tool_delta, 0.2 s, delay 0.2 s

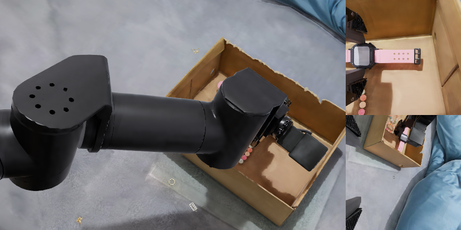R 257 637 79, 28 58 76, 94 1 -35, 82. L 203 803 424, 30 88 36, -62 47 -63, 44. Camera 840, 0 88 48, 100 0 0

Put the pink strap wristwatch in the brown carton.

L503501502501500500518
